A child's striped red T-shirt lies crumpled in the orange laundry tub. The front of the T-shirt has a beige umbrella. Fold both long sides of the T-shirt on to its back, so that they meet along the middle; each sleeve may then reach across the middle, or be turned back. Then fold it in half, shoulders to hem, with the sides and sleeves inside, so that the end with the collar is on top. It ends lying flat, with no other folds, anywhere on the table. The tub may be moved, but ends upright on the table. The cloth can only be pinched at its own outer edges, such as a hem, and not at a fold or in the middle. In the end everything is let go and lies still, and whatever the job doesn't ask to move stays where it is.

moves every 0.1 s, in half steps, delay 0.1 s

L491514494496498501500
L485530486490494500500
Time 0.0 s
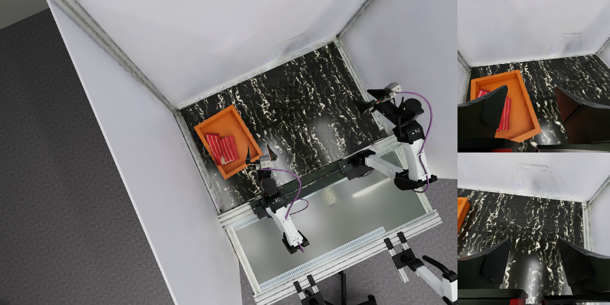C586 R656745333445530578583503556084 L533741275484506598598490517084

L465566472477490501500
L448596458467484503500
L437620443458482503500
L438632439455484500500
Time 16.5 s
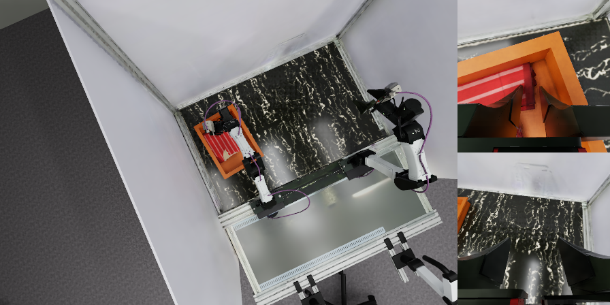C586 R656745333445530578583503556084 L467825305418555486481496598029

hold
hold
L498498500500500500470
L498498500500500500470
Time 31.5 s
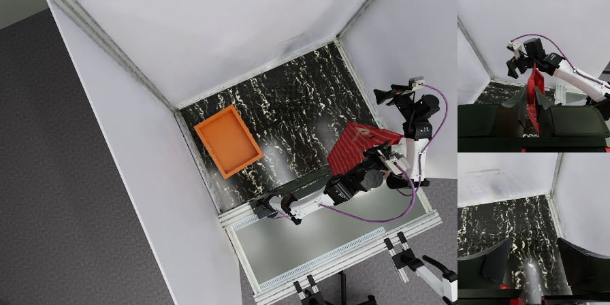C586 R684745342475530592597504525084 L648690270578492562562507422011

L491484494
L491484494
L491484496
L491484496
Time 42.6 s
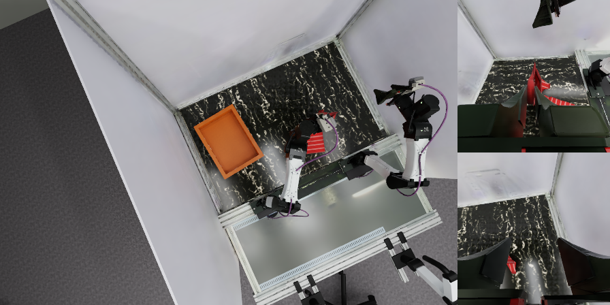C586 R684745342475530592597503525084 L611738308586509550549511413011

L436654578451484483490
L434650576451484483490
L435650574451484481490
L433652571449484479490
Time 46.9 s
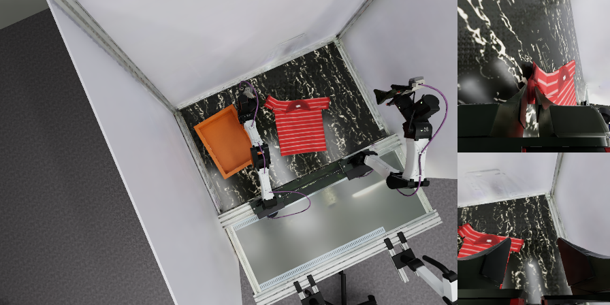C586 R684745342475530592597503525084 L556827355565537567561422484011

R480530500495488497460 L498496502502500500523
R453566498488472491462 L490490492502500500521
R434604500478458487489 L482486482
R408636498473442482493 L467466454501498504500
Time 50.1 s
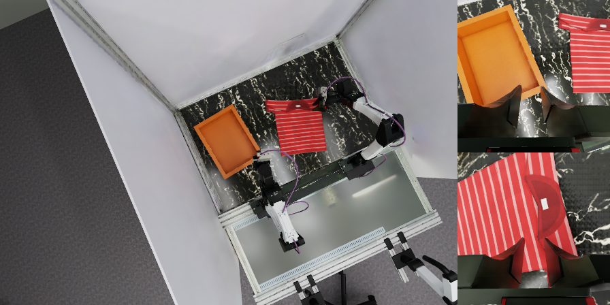C586 R627819340421561498515521597035 L538780268489554583599500514033

L502496502
L502494502
L502494502
L502494502
L500494502
L500494502
L500494502
L500494502
L500494502
L500494502
L500494502
L502494500
L502494500
L500494502
L500494500
L502494500
L502494502
L502494502
R478508507 L502494502
R454516512500502500500 L502496500
R448536513
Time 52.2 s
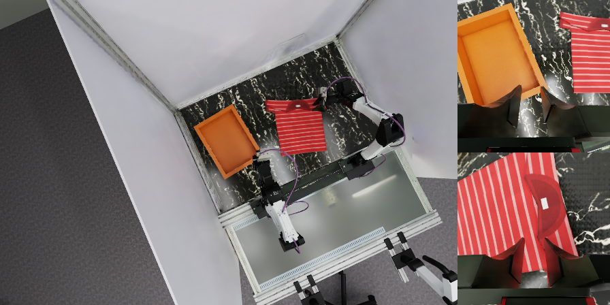C586 R627821340421562498514521597035 L538779268488554583599500514033

R451546516
R469542522503506503500
R482540525505508503500
R490526518505506503500
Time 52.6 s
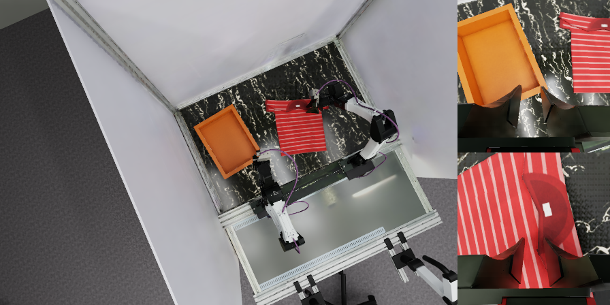C586 R621829340421562497514523596034 L538779268488554583599500514033

R496524509
R501524506
R503524505499504496500
R503524505499504494500
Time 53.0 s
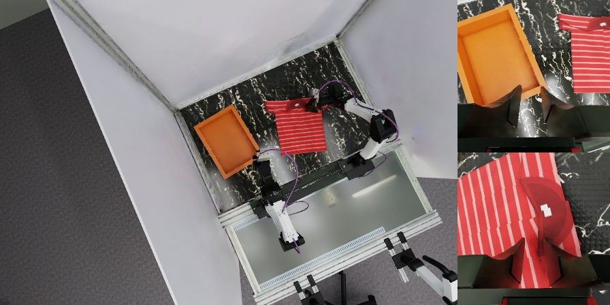C586 R619829341420559498513521597034 L538779268488554583599500514033

R503524505497504493500
R503524503497504493500
R505524503497504493500
R505524503497504493465
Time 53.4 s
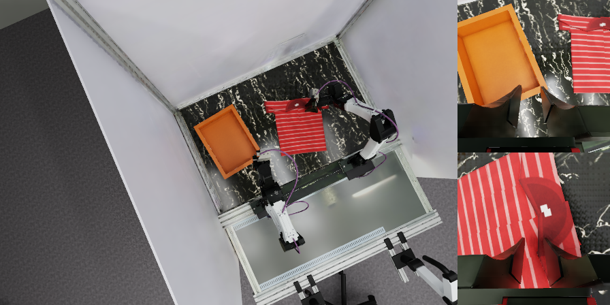C586 R619829341419559498513521597034 L538779268488554584599500514033

R505524503497504493465
R504524499495504493477
R507520495495504493488
R507520495493504492488
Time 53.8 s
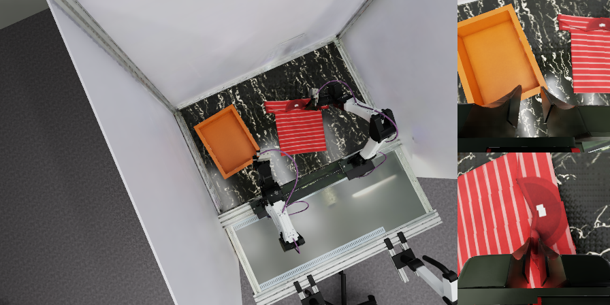C586 R619829342419559499514519597012 L538779268488554584599500514033

R507520495493504492488
R507520495493504492490
R507520495493504492490
R507520495493504492490
R507520495493504492490
R507520495493504492490
R507520495493504492490
R507520495493504492490
R507520495493504492490
R507506495493504492490
R507492497493504492490
R505460503493504492490
R506428511492504492490
R501398531491504494490
R496374548494502499490
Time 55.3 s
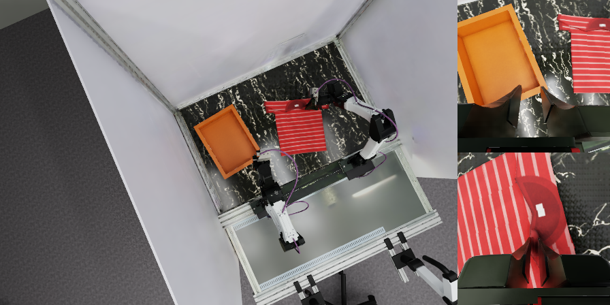C586 R619827343421562499515522596012 L538779268488554584599500514033

R495384569494500501490
R498412575490500500490
R506468583482500496490
R509502580476500497490
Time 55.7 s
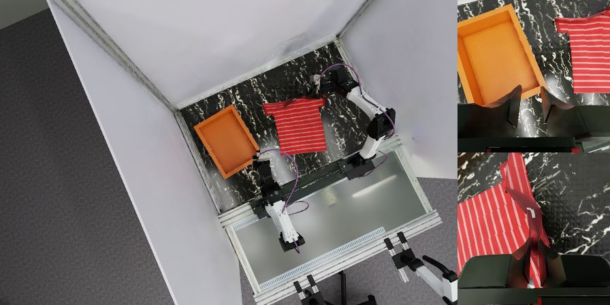C586 R615811356421562501516519597012 L538779268488554584599500514033

R507528569478498499490
R506540559479496502490
R505530534483496504490
R504516521487496505490
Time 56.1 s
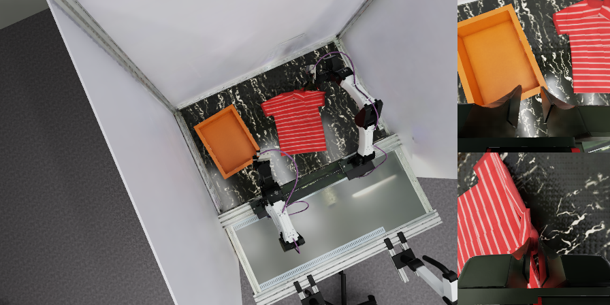C586 R614821371424564496518528594012 L538779268488554584599500514033

R507494504490496506490
R508486502497496503490
R508486500
R508484502
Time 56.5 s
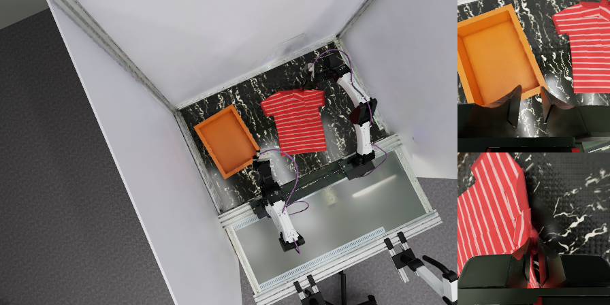C586 R614822371423564492517531593012 L538779268488554584599500514033

R508484502
R508484502
R508484502
R505484503
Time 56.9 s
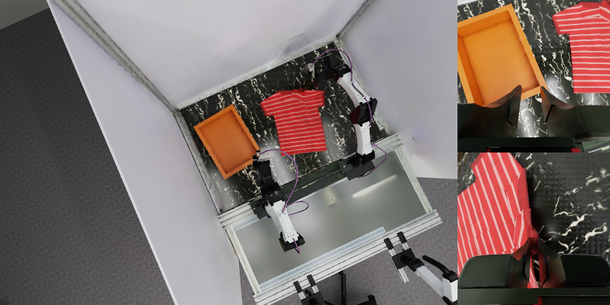C586 R615822371423564492516531594012 L538779268488554584599500514033

R500486502
R498488500
R497492497
R497496497
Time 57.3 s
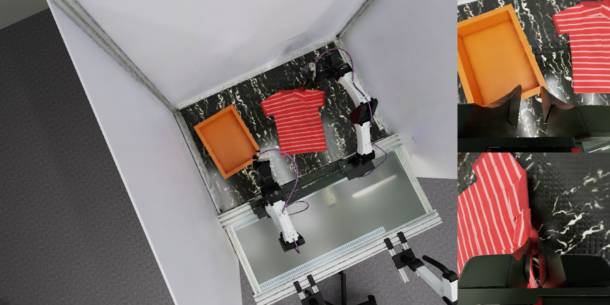C586 R616821372423563492516531594012 L538779268488554584599500514033

R498496500
hold
hold
hold
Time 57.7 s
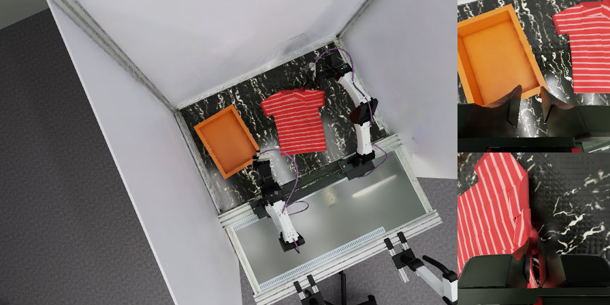C586 R615821372422563492515531594012 L538779268488554584599500514033

hold
R498498500500502500529
R500498500500502500529
R500498500500502500526
hold
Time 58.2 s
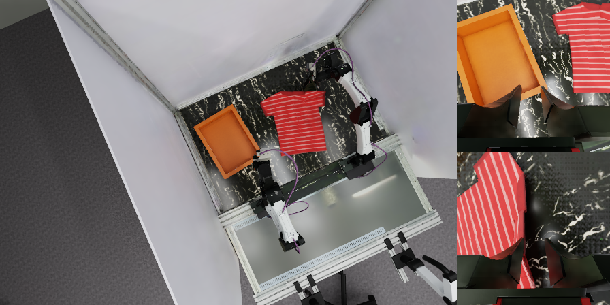C586 R615821372422563492515531594039 L538779268488554584599500514033

R500494500
R500494500
R500492500
R512480501
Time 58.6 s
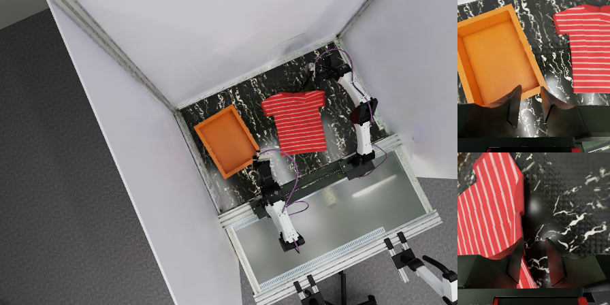C586 R615822372422563491516532593040 L538779268488554584599500514033

R524470501
R543458489501510488500
R563448475499518475500
R569454446498536454495
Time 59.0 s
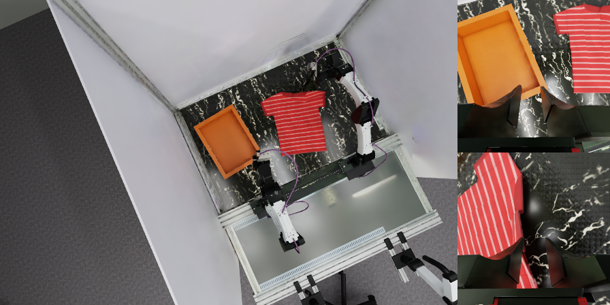C586 R618820371423564492518533593040 L538779268488554584599500514033

R566460433501552439495
R562482422507568430500
R553496426516576428500
R549508427527584434500
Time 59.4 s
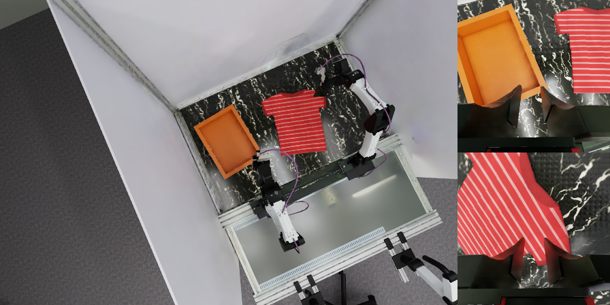C586 R630813357441581505545528585035 L538779268488554584599500514033

R553510436538592439500
R561512444550598450500
R561506454564600459500
R555514465573598473500
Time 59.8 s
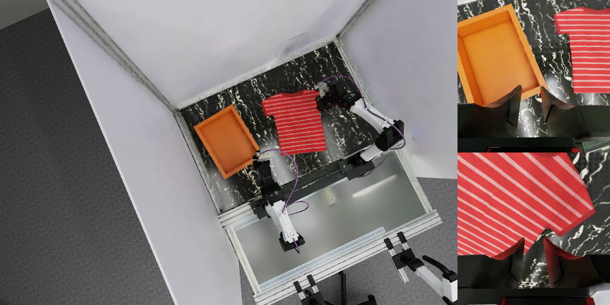C586 R637815336477592532579498561035 L538779268488554584599500514033

R551522472579594485500
R540518494573578494500
R530510511566564500500
R515490532553546503500
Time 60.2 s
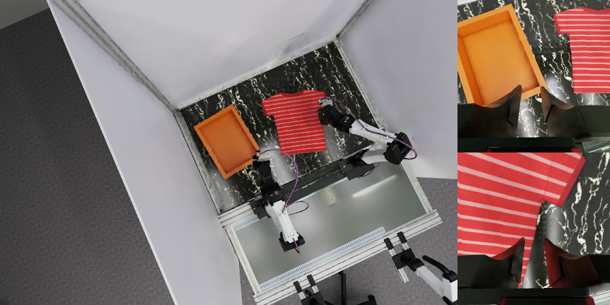C586 R643822325497583556592480534035 L538779268488554584599500514033

R508480539540532503500
R502476535529520500500
R504480528523514499500
R506484520517510496500
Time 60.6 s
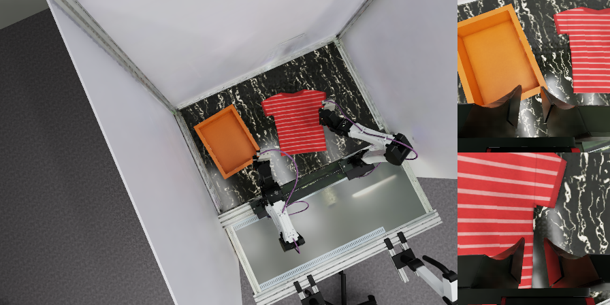C586 R644822327503575566596479519035 L538779268488554584599500514033

R506486518515508495500
R507490514512506492500
R508492510510506494500
R507496508507504495500
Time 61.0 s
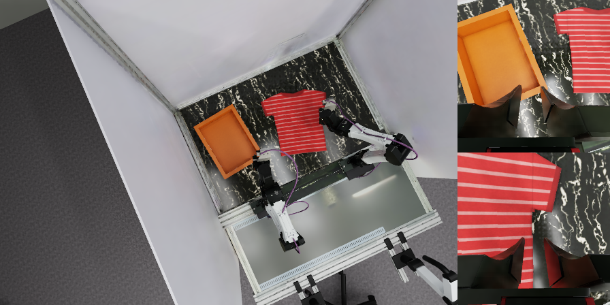C586 R644820329505571571596478515035 L538779268488554584599500514033

R505498505
R503502503
R502504498
R500506498
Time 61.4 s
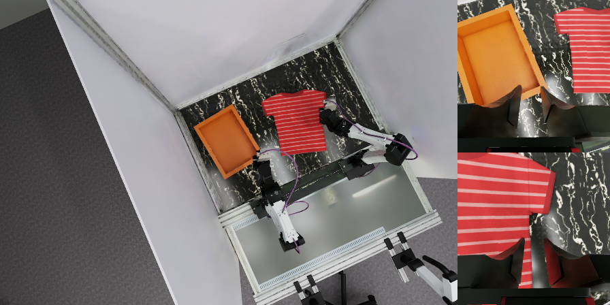C586 R645819330507569572596477513035 L538779268488554584599500514033

R500506498
R501506496
R500506498
R500506498
R500504498
R500504498
R500504498
R500504498
R500504498
R500504498
R500504498
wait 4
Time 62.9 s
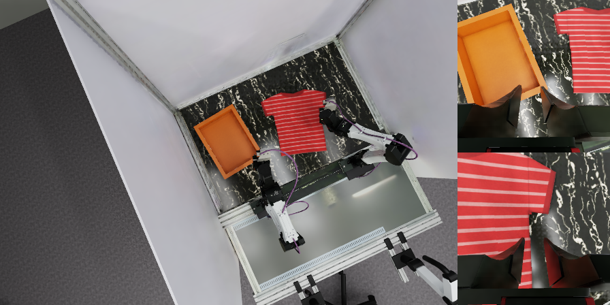C586 R645820330507569572596477513035 L538779268488554584599500514033

R498508510
R496516520
R495538521
R493552521
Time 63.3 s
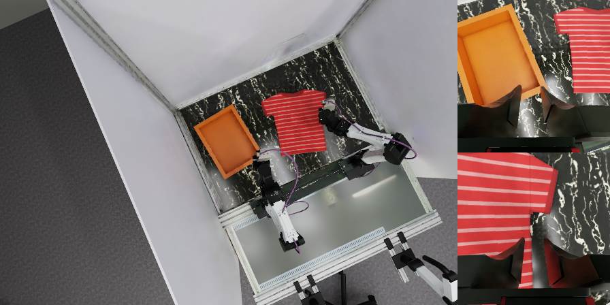C586 R644822330507570571596476514035 L538779268488554584599500514033

R496556520
R496554518
R494528517505502505500
R497518512
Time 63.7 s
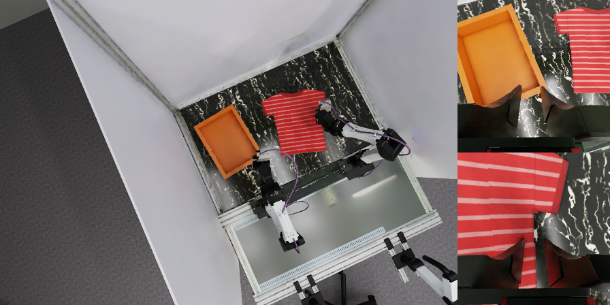C586 R642830332506569573596477514034 L538779268488554584599500514033

R508518502
R513518497495502495500
R515518495495502495500
R515518495495502495500
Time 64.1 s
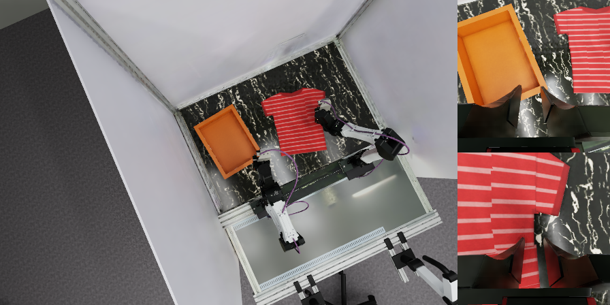C586 R641830333505568573597478514034 L538779268488554584599500514033

R515518495495502495500
R516518493493502494500
R516518493493502494465
R516518493493500494465
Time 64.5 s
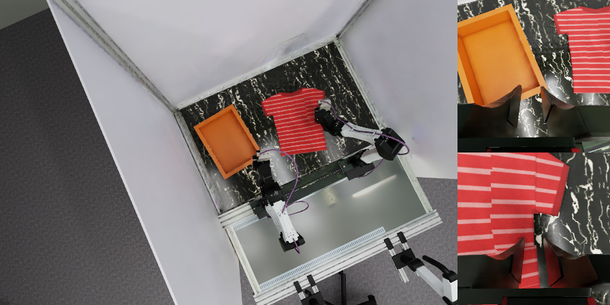C586 R641830333505567574597479513029 L538779268488554584599500514033

R516516493493500494477
R514514493495500495489
R514512493495500495488
R514512493495500495488
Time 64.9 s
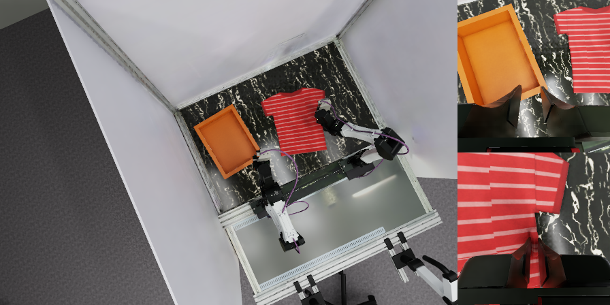C586 R642830333505568574597479513012 L538779268488554584599500514033

R514512493495500495490
R514512493495500495490
R514512493495502495490
R514512493495502495490
R514512493495502495490
R514512493495500495490
R514512493495500495490
R514512493495500495490
R510498492495502495490
R508484492493502494490
R500448490493500494490
R490412490495500495490
R472376490497500495490
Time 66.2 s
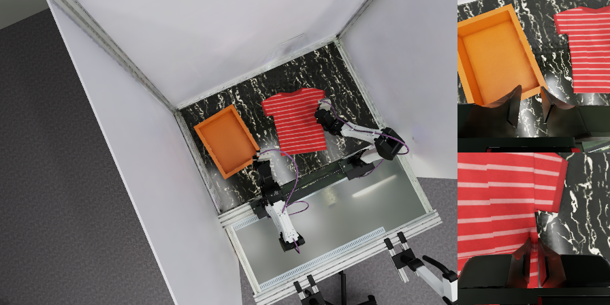C586 R643830333507570571596476514012 L538779268488554584599500514033

R452346494
R434334494508502502490
R431340487509502498490
R428358482511506488490
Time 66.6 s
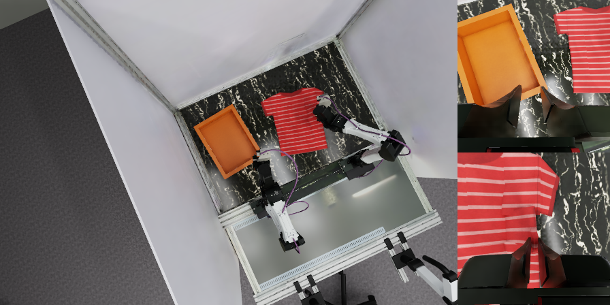C586 R633810332506571570595475517012 L538779268488554584599500514033

R426382482511508480490
R423430479509508469490
R423462477510508463490
R439504478513508458490
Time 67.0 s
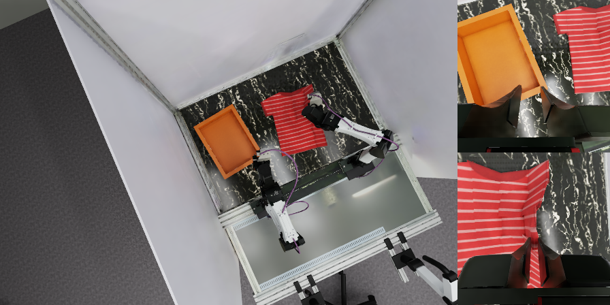C586 R617800331513570571592466518012 L538779268488554584599500514033

R454532484517508452490
R484554490520508447490
R500560498523506444490
R512538503525504452490
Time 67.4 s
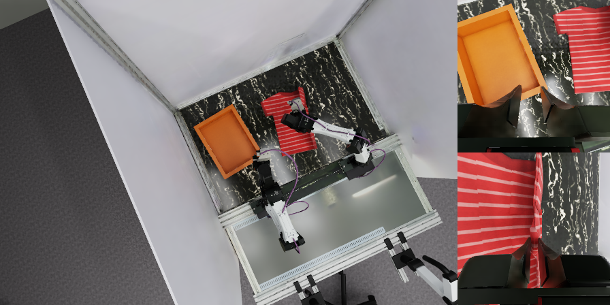C586 R609813328528565571582446517012 L538779268488554584599500514033

R511512505525500462490
R505476507523500480490
R496454507522498493490
R492448508518498500490
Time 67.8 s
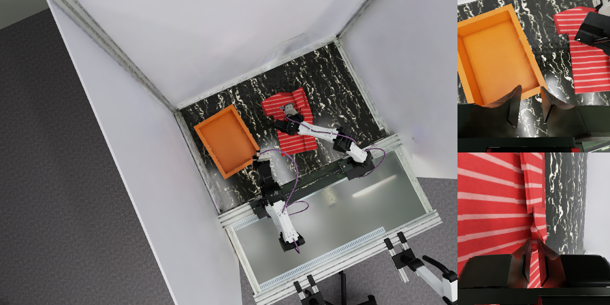C586 R612823328542555572569429514012 L538779268488554584599500514033

R492450507516498501490
R491454504516498501490
R489454504516498503490
R491460504514498503490
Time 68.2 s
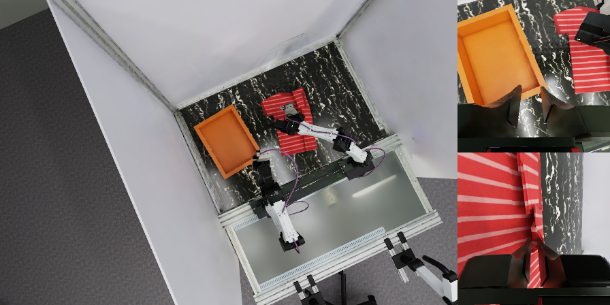C586 R612821328542553573569428512012 L538779268488554584599500514033

R493472503510498502490
R498480502506498501490
R499484504
R498488502
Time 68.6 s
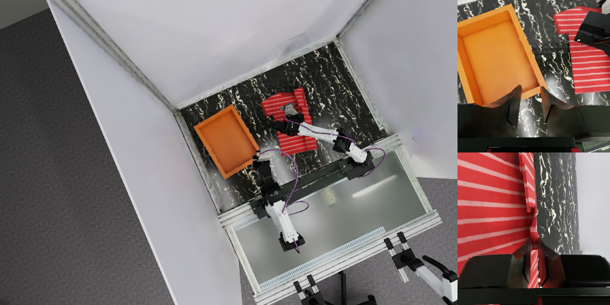C586 R611818328542549577568427510012 L538779268488554584599500514033

R498490502
R498492500
R498492500
R498492500
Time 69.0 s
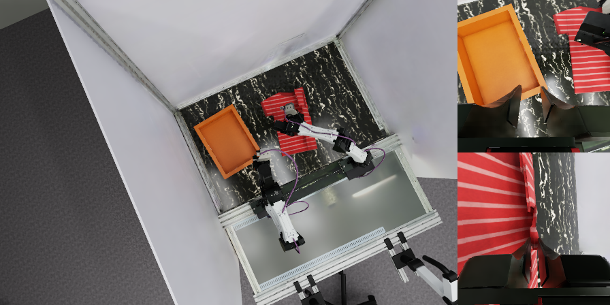C586 R611818328541549577568428509012 L538779268488554584599500514033

hold
R500504500
R500510500
R500510500
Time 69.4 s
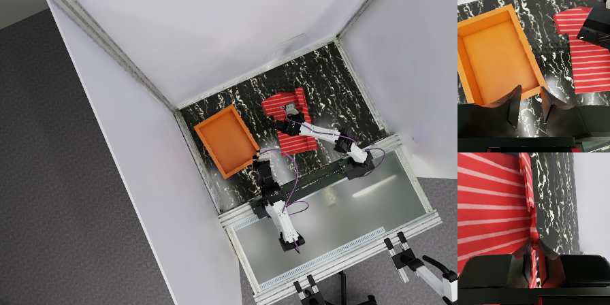C586 R611816329540549577570429509012 L538779268488554584599500514033

R500510498
R502508498
R502508498
R502508498
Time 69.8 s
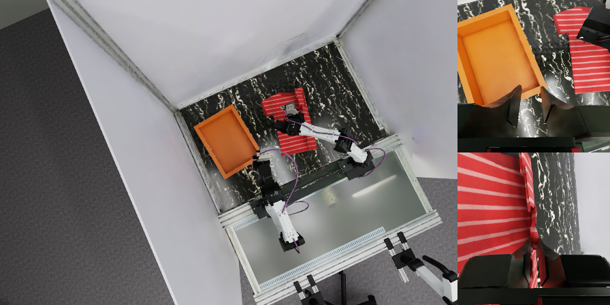C586 R611816329540549577570429509012 L538779268488554584599500514033

R502506498
R500506498
R500504500
hold
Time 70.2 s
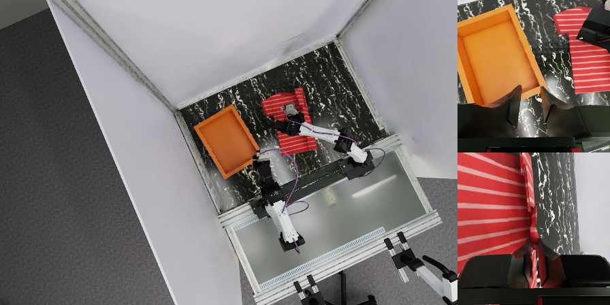C586 R611817329540549577569429509012 L538779268488554584599500514033

hold
R500504500498502500529
R500502500500502500529
R500502500500502500526
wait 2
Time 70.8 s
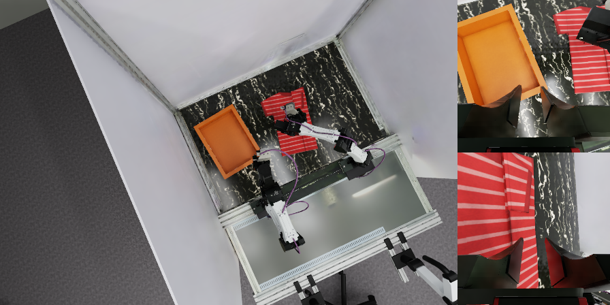C586 R611816329540549577570429509040 L538779268488554584599500514033

R500506498
R502508498
R495502487500500502500
R487492477499500506500
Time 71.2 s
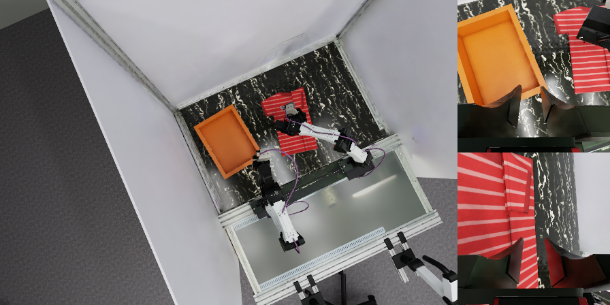C586 R611816329541549577569429509040 L538779268488554584599500514033

R461482463497502524500
R437474451493504539500
R409482456484506562495
R395494465475508576495
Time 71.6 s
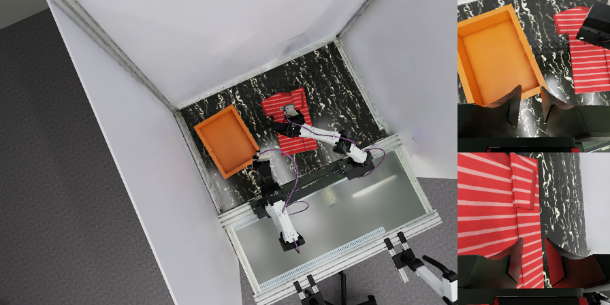C586 R603813324533556576580440509039 L538779268488554584599500514033

R386506479469506587500
R368504485467502601500
R360500492470498608500
R361494500473494613500
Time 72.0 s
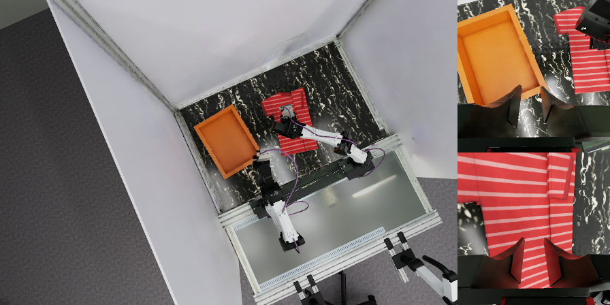C586 R590819318513576564595472515035 L538779268488554584599500514033

R375488507482494600500
R387486510489492588500
R410474511496494565500
R430462511502494548500
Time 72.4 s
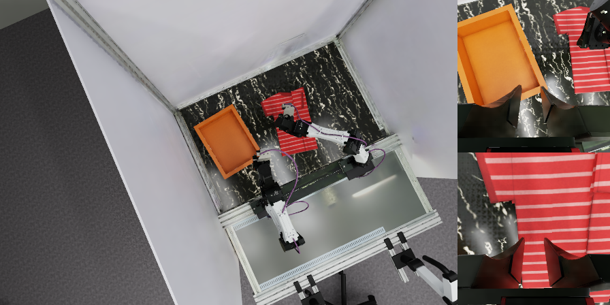C586 R581825317489582556599503516035 L538779268488554584599500514033

R450450514504498536500
R464450515506498528500
R477452513505500522500
R481454512504500519500
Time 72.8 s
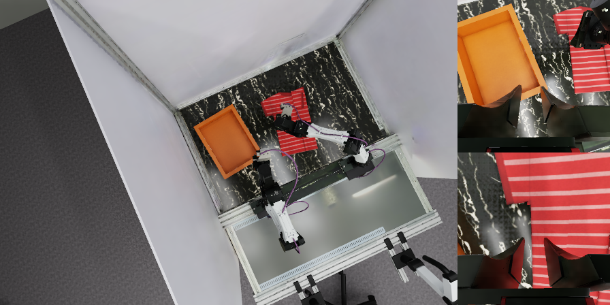C586 R575825317479581555598513517035 L538779268488554584599500514033

R483456513504500517500
R487468512503500513500
R492486507503500507500
R498506502
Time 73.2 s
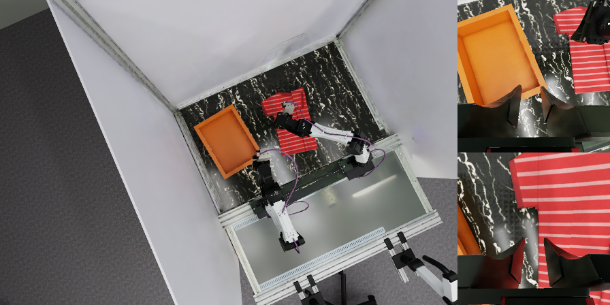C586 R573817319472578557596522517035 L538779268488554584599500514033

R503514497
R503514497
R503512497
R503510497
